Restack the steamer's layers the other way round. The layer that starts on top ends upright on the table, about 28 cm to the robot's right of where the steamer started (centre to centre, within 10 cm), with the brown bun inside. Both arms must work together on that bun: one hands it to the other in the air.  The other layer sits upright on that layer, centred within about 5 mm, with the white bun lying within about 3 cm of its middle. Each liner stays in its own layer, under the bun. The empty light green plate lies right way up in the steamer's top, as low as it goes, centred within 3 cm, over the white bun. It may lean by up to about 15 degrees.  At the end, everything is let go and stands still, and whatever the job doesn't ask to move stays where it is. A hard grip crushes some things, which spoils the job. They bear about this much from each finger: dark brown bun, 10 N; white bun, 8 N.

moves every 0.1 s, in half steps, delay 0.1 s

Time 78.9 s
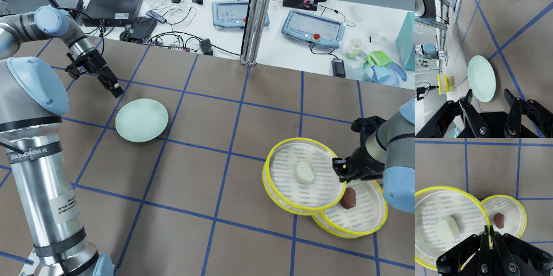C561 R606664305503600500597497478009 L422682396556564448453576544080

R703494428496500492491
R669496430496500492491
R624496445
R582498461
R545498477
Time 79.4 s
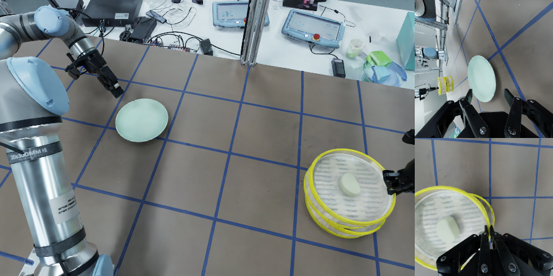C561 R632663296507600499597493478009 L422682396556564448453576544080

R523500486
R511500493
R506500495
hold
hold
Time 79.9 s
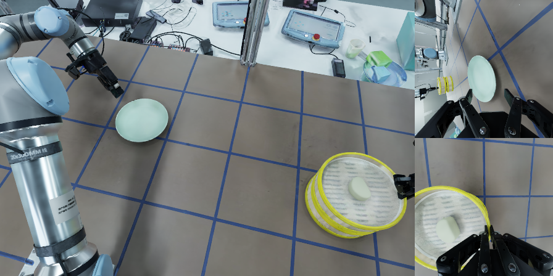C561 R635663294508600498597492478009 L422682396556564448453576544080

R497500503
R495500503
R497500503
R497500503
hold
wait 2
